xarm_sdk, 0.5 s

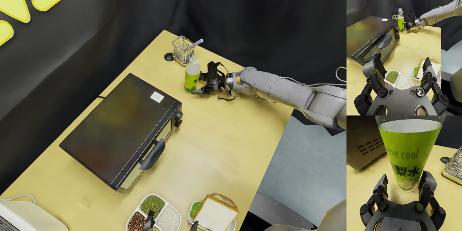R 537 -397 52, 85 49 -20, 50 -87 -1, 87. L 314 88 234, 36 -90 -24, -93 -37 0, 100. Camera 327 67 765, 25 -36 -90, -83 -56 0
right.set_servo_cartesian([537.1, -396.9, 52.1, -178.3, -78.4, 28.1])
right.set_gripper_position(611)
left.set_servo_cartesian([314.0, 87.6, 233.6, 179.6, -75.9, -67.7])
left.set_gripper_position(706)

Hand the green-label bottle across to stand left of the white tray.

right.set_servo_cartesian([550.8, -390.3, 48.2, -178.7, -78.2, 28.5])
right.set_gripper_position(607)
left.set_servo_cartesian([314.0, 87.7, 233.4, 179.5, -75.9, -67.7])
left.set_gripper_position(705)
